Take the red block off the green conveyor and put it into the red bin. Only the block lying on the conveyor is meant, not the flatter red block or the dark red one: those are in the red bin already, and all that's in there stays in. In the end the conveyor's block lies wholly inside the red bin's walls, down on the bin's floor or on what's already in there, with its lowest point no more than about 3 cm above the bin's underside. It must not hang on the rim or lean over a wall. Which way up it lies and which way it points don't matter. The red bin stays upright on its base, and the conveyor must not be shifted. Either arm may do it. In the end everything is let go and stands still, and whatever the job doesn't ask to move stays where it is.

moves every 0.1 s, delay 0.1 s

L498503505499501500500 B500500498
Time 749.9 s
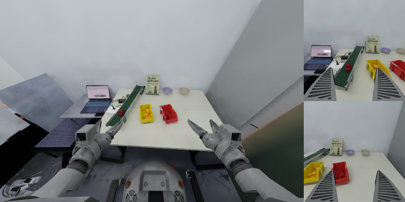C541 R571606329500533594600501499119e551560166 L441606330499533594600499501118e439559166 E500542

L496506511498501500500
L493512525496503500490
L490516536494505501490
L489520548493506501483
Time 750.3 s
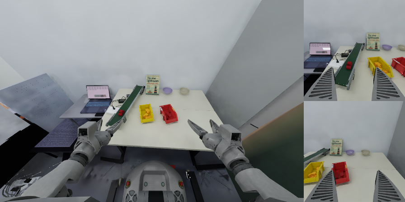C541 R571606329500533594600501499119e551560166 L437612337502540592600500498108e434571176 E500542

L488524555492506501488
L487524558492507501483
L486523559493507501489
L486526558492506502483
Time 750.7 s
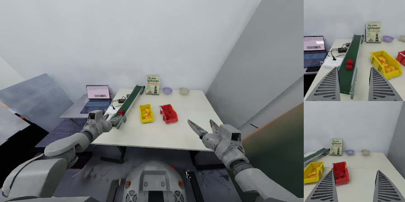C541 R571606329500533594600501499119e551560166 L433624355509551586599500490087e423591200 E500542

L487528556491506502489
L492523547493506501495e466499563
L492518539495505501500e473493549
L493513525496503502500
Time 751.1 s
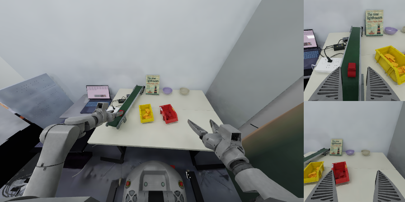C541 R571606329500533594600501499119e551560166 L429636374515560578598499482073e410596227 E500542

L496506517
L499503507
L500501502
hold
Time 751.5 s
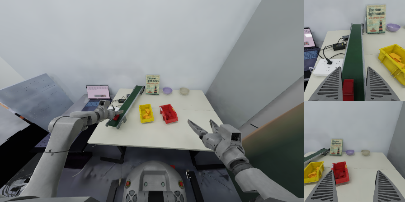C541 R571606329500533594600501499119e551560166 L428638380516563576598500480073e407594235 E500542

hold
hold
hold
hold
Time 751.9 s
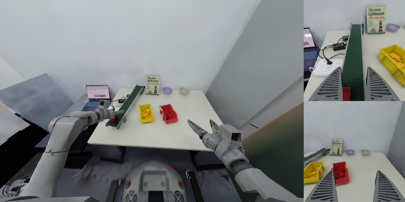C541 R571606329500533594600501499119e551560166 L428638380516563576598500480073e406594235 E500542

L497499496499500500500
L495499492
L488499480497500501495
L484500470495500501495
L482508468494500501493
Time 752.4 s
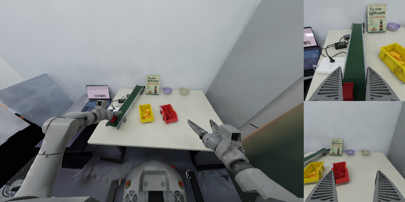C541 R571606329500533594600501499119e551560166 L423637374515565575598501480068e405592232 E500542

L483515470494500501500
L490522484494500500495
L498526497495500500500e492494503
L500522504e494496504
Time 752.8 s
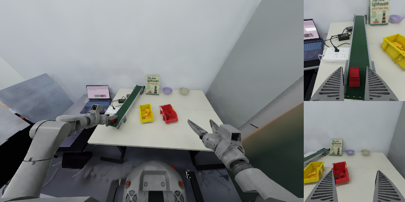C541 R571606329500533594600501499119e551560166 L419645367515571569598499480062e402590228 E500542

L497515506
L499510505
L498506503
L500500500
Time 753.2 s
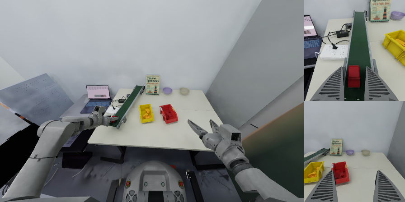C541 R571606329500533594600501499119e551560166 L419649369515571569598500479062e401589230 E500542

L500500500
hold
hold
hold
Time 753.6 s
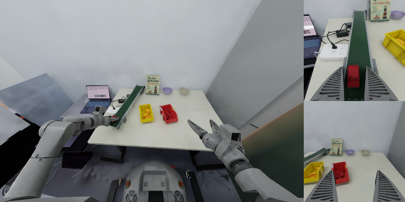C541 R571606329500533594600501499119e551560166 L420649369515571569598500480062e401589230 E500542

hold
hold
hold
L500500500500501500460
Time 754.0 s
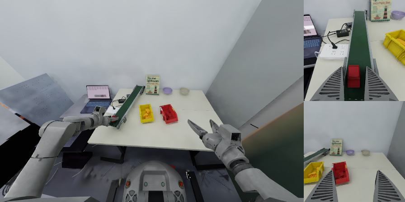C541 R571606329500533594600501499119e551560166 L419649369514571569598500480062e401589230 E500542

L500500500500501500460
L501500499500500500460
L501500499500500499467
L501500500500500500467
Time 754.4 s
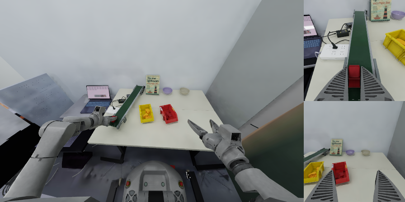C541 R571606329500533594600501499119e551560166 L419649369514571569598500480034e401589230 E500542

L500500500500500500467
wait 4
L501495500501500500490
L503490501503500499490
L515482504507500498490
L527477506509501498490
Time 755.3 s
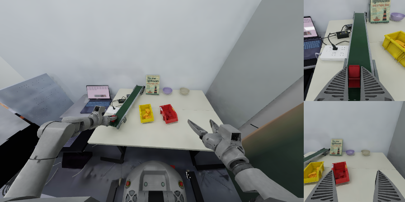C541 R571606329500533594600501499119e551560166 L422645370515567572598500480034e403591228 E500542

L544479509509501498490
L556481512508502499490
L562483514505502499490e518515513
L560485516503501499490
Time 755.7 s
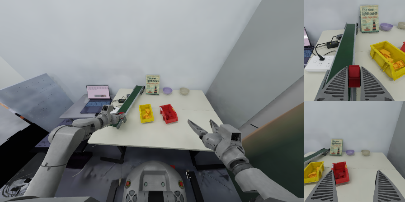C541 R571606329500533594600501499119e551560166 L443639374519560578597500477034e411596229 E500542

L561489515500502500490
L560491516
L560491518499501501490
L561493517497501500490
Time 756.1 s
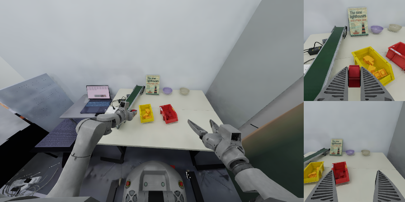C541 R571606329500533594600501499119e551560166 L470637378521561576597500474034e422602242 E500542

L560495517497501500490
L560496517497501501490e539504542
L561499517497502501490e538500540
L561500517497502501490
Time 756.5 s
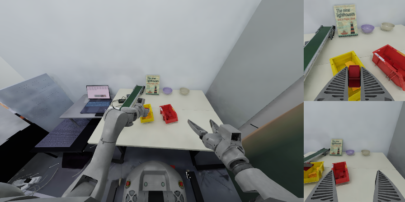C541 R571606329500533594600501499119e551560166 L495637384522565573596500471034e438605258 E500542

L562503516497501501490
L563504516497502500490e546491531
L560503516498502500490
L559503514497502500490
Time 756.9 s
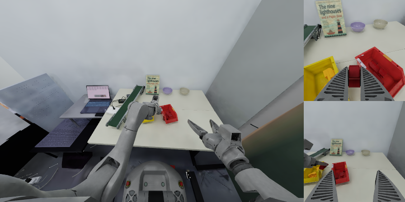C541 R571606329500533594600501499119e551560166 L520641388523569569595500469034e453602270 E500542

L545504512
L536503511
L523503508e504491516
L514502505500500500490e497493515
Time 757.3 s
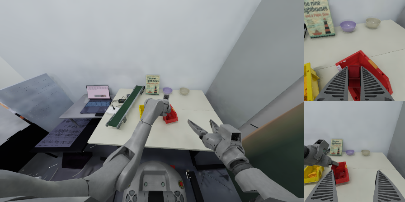C541 R571606329500533594600501499119e551560166 L535643391523571567595499468034e462598277 E500542

L500501506
L499499503
hold
hold
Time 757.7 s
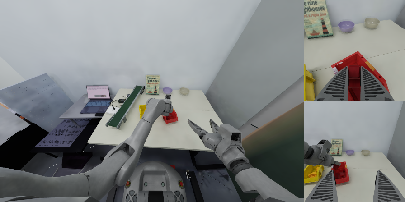C541 R571606329500533594600501499119e551560166 L537643392523571567595500468034e462596281 E500542

hold
L501503504498500501490
L503506508497500501490
L506515514493501502490
L509523519489501503490e506467543
L509522517492501502490e502469539
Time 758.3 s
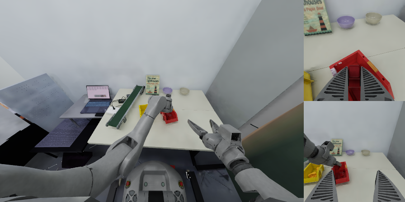C541 R571606329500533594600501499119e551560166 L538649395522576561594499467034e464592286 E500542

L502517518498499502490
L500517510
L501515505
L501510503e493494508
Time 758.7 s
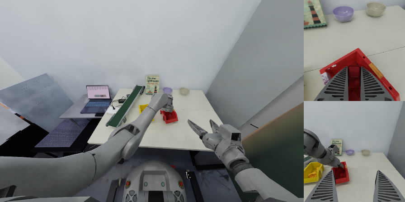C541 R571606329500533594600501499119e551560166 L541658400520580557595499467034e464584296 E500542

L499507502e492494509
L493502505
L496500503
hold
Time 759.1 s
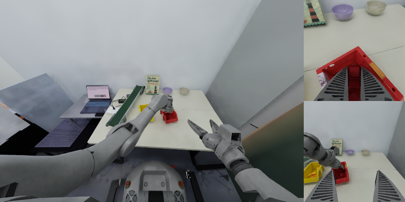C541 R571606329500533594600501499119e551560166 L541660400520580557594500467034e462583298 E500542

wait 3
L499500500500500500514
L499500500500500500508
L500500500500500500508
hold
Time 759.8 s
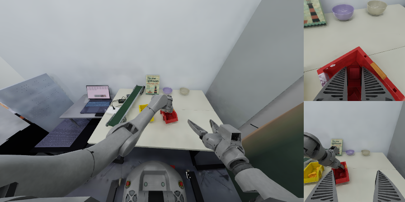C541 R571606329500533594600501499119e551560166 L540660401520580557595500467039e462583298 E500542

hold
hold
L500496499
L500493498
L499485494
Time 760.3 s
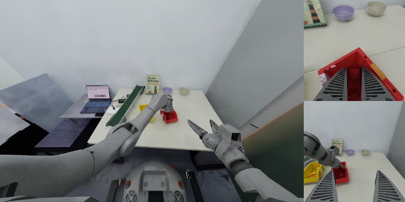C541 R571606329500533594600501499119e551560166 L540658401520579558595500468039e462584297 E500542

L498479490501501500500
L497470484504501498500e487517485
L493466479506500498500e484524476
L489470478507500499528
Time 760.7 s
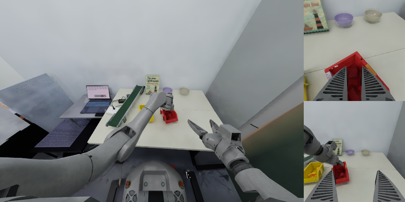C541 R571606329500533594600501499119e551560166 L539645396521575562595500468039e459588292 E500542

L492476476506501498528
L493486482504500498516
L495493488
L497498494
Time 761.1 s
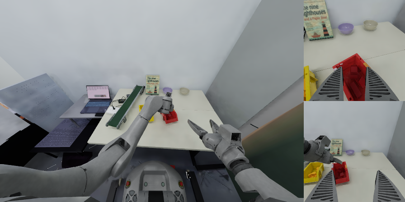C541 R571606329500533594600501499119e551560166 L537637390523571567595499467066e456594285 E500542

L499500497
hold
hold
hold
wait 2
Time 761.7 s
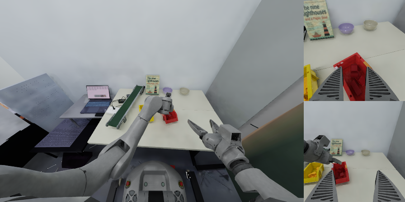C541 R571606329500533594600501499119e551560166 L536637389523571567595500467066e456595284 E500542

hold
hold
hold
hold
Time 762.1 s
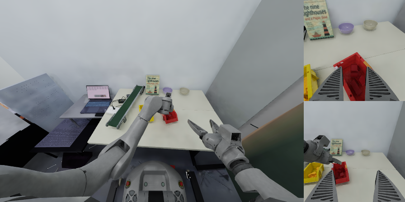C541 R571606329500533594600501499119e551560166 L536637389523571567595500467066e456595283 E500542

hold
hold
hold
hold
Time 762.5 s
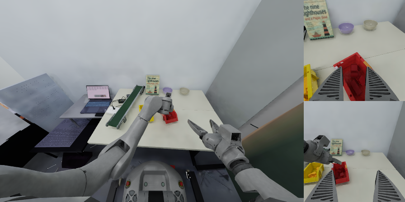C541 R571606329500533594600501499119e551560166 L536637389523571567595500467066e456595283 E500542

done
